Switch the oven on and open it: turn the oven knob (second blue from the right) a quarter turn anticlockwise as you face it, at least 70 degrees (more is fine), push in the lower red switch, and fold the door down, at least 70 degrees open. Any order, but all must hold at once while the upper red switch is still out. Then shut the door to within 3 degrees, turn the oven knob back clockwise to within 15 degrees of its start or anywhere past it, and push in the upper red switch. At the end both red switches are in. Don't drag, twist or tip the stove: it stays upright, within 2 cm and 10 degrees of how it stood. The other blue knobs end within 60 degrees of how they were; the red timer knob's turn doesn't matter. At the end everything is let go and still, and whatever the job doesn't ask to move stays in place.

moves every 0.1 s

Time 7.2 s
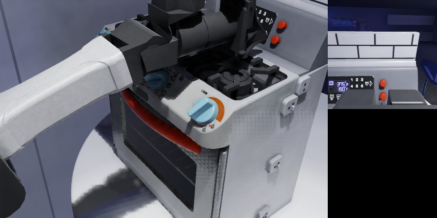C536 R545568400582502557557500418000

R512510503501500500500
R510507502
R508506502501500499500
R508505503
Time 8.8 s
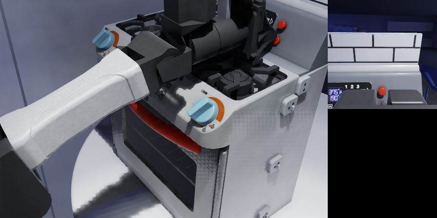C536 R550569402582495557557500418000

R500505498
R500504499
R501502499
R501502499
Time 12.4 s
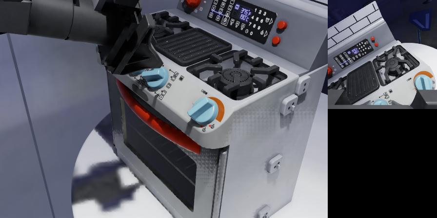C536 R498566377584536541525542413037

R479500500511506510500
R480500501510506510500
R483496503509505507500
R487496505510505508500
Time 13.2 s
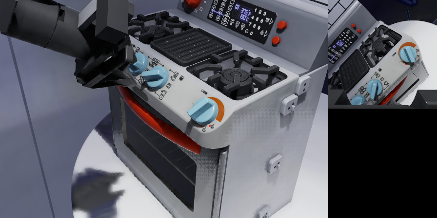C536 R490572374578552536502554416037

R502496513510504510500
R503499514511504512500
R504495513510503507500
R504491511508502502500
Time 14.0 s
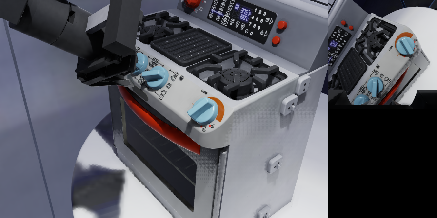C536 R490573377572560536490560421037

R502493507
R501495504
R500498502
R499499502
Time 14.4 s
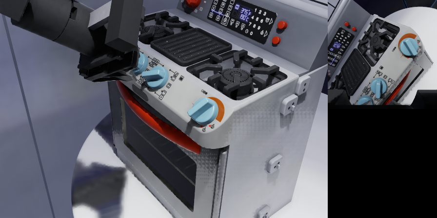C536 R490572377572559537490561422037

hold
hold
hold
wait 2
R507506506500501502500
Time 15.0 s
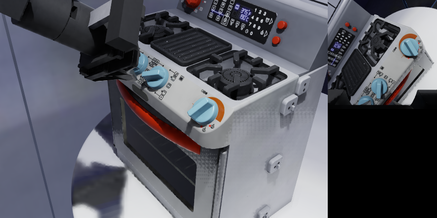C536 R490572378572558537490561422037

R514511512500502503500
R517515514499502504500
R516517513498502505500
R513513510498502504500
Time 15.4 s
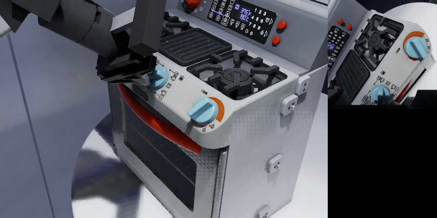C536 R496577382570563535486559421037

R511508508
R506503504500501501471
R502500501500501500471
R501499500500500500486
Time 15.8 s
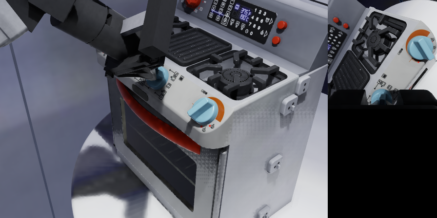C536 R497579384569564534484559421011

hold
hold
hold
R501499500495494496500
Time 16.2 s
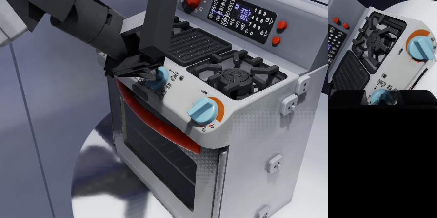C536 R497579384569564534484559420011

R501499500490489492500
R501499500485484490500
R501499500483481488500
R501499500482479487500
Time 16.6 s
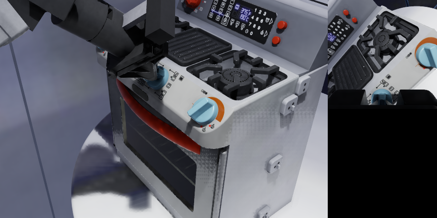C536 R497578384569563537501550413011

R501499500482479487500
R501499500481479487500
R501499500481479487500
R501499500481478486500
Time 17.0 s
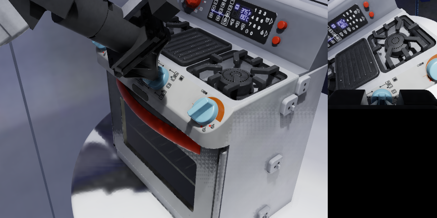C536 R497578384568561541524534409011

R501499500481478486500
R501500500481478486500
R501499500481478486500
R501499500481478487500
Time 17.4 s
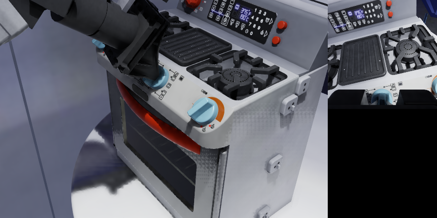C536 R497578384566560545546515413011

R501499500482478487500
R501499500482478486500
R501499500481478486500
R501500500481478486500
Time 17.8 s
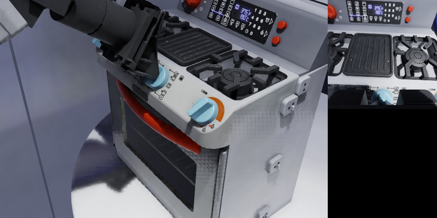C536 R497578384563560549564495423011

R501499500481478486500
R501499500481478486500
R502499500481478486500
R502499500481478486500
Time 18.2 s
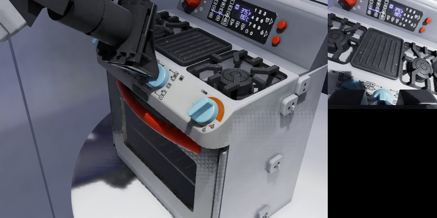C536 R497579384560560552575478438011

R502499500481478486500
R502499500486484489522
R502498500491490492522
R501499500495494495514
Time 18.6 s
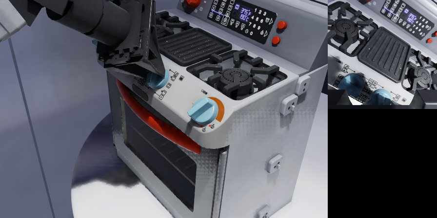C536 R498578384558561554581462455034

R500500500497496497500
R500500501498497498500
hold
hold
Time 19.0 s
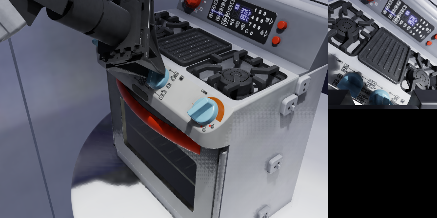C536 R498578384558561554581460458032

R498501501
R490495496500500501513
R481489491500500501513
R473489489497498494513
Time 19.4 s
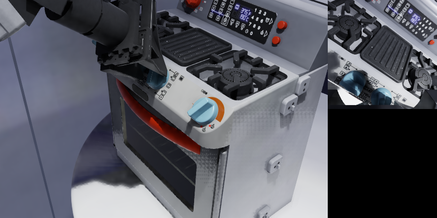C536 R497579384557562553582460459047

R468487488496497486506
R466491487493497480505
R469498485490498478500
R474507484487499477500
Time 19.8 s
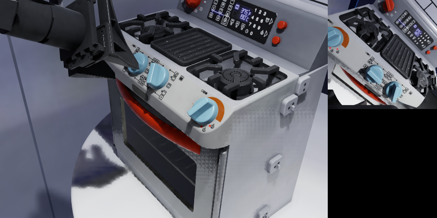C536 R484577383564550558575443467052

R478513484486500477500
R482517487485501477500
R486518489485501477500
R489520492485501476500
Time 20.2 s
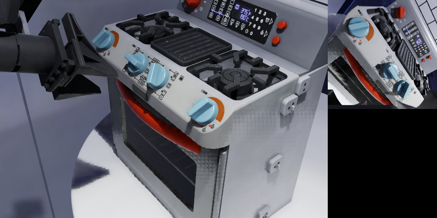C536 R477583384572538558559423476052

R491522493485501476500
R491524495484501477500
R491525496483501477500
R491525497484501477500
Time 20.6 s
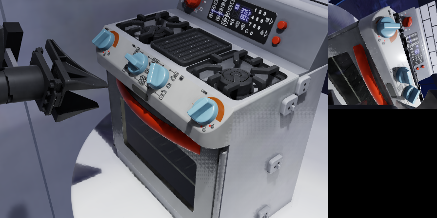C536 R473591387577523559538409485052

R491525496484500476500
R492525498483500477500
R493528501481500477500
R503527507482501483500
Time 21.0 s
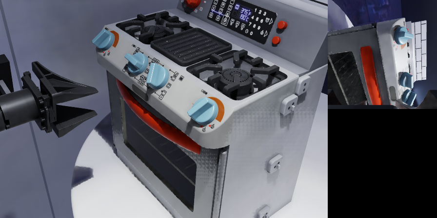C536 R470595389579505561515402489052

R510527509483502488500
R511518507488502493500
R512511504492502496500
R514507504495502499500
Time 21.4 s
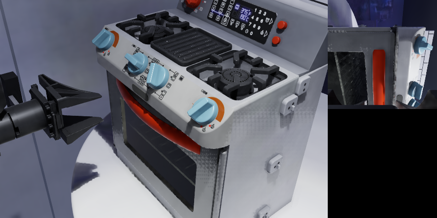C536 R472602393579505561504400503052

R516504504497503500500
R516499505
R514494507
R514493507
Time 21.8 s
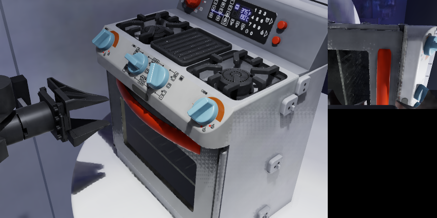C536 R475604393580506560504400505052

R514494507
R514495507
R512494505
R510495504
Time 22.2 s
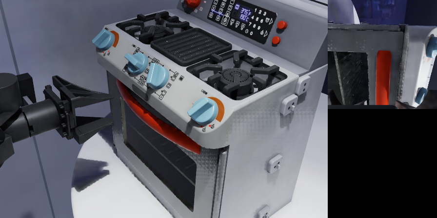C536 R477604395580506560504400505052

R508495503
R508495502
R507494502
R507494502
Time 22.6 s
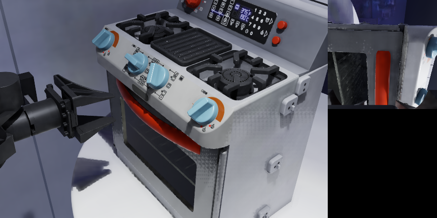C536 R477603396580506560504400505052

R506496501
R504499500
R502501500
hold
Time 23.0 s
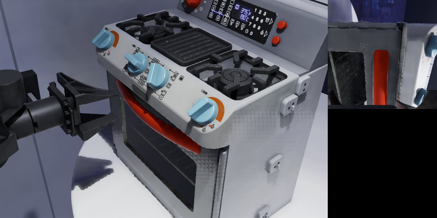C536 R479602396581506559504400505052

hold
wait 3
R508503506
R517505512
R520506514
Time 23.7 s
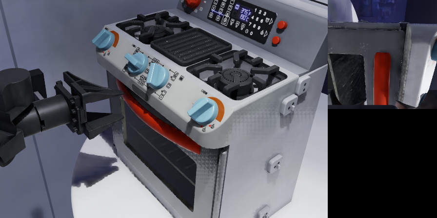C536 R482604398581507558504400506052

R517503512
R511498510
R509496508
R505497505502498499468
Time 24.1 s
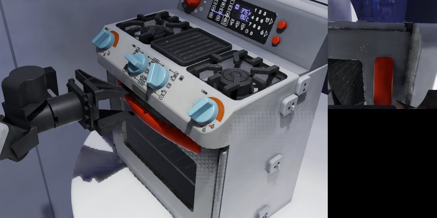C536 R486604401581507558504400505052

R502499502501499500468
R500500501501499500482
R500501501500499500492
R500501501500499500492
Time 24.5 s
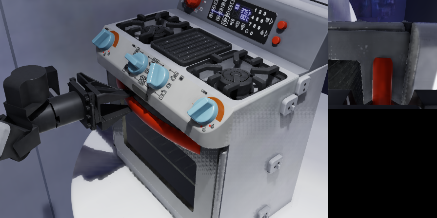C536 R487604402581506559504400504029

R500501501500499500492
R495501497
R490502494
R480505487
R471507481
R464511475
R461515472
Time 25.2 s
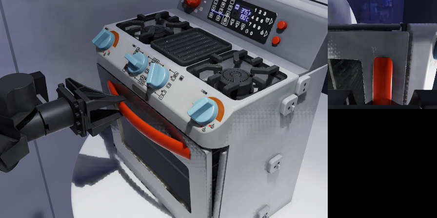C536 R481605398579504561504400502028

R462517472497503500490
R464519473497503500490
R471516478496503500540
R477512482495502500540
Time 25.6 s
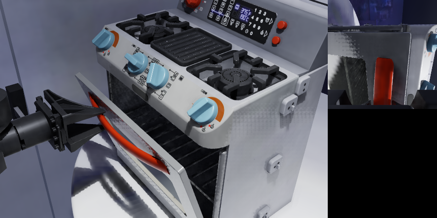C536 R472609392579505561505400502047

R481506483496502499538
R483498481498503499516
R483491482499503499500
R485489483
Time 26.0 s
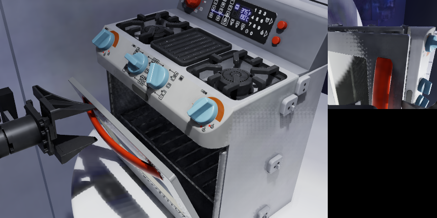C536 R468608390579506561505400504073

R485493483
R485498483
R483506482
R481507481499502501500
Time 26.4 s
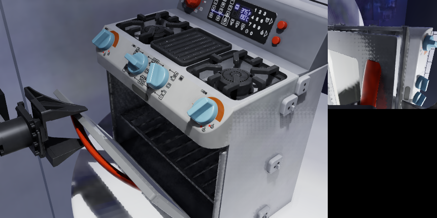C536 R465608387579507561505400505074

R479513479497502505500
R478517478495503509500
R478524477494504513500
R479529477495504515500
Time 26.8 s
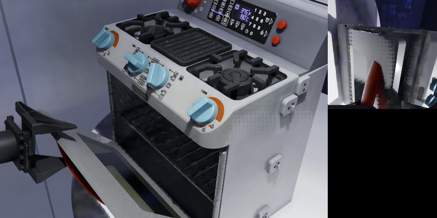C536 R458618382576526559516404521074

R485518482500505511500
R488519484501505510500
R487524485498504511500
R488523487497504511500
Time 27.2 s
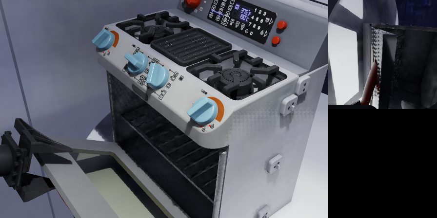C536 R455628378573542554530409530074

R490525491498503512500
R492525495498502512500
R493525498497502511500
R495514501500501508500
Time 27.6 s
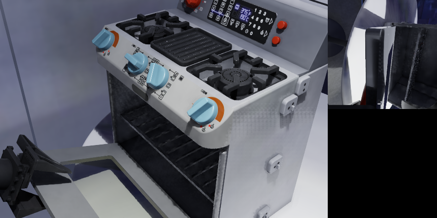C536 R452638374568555548541417537074

R497509503501501507500
R499508504501501506500
R499510504500501506500
R499508504500501506500
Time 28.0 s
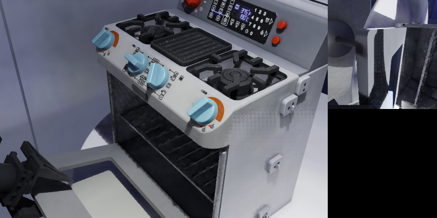C536 R451643374564562546548422540074

R500504504500501505500
R500503504501501504500
R500503504501501503500
R500503504
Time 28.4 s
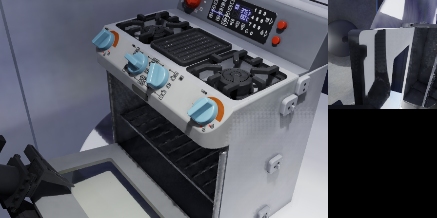C536 R451647374561567543552425542074

R500502503
R501499503503501500500
R501496503503501499500
R501496503503501499500
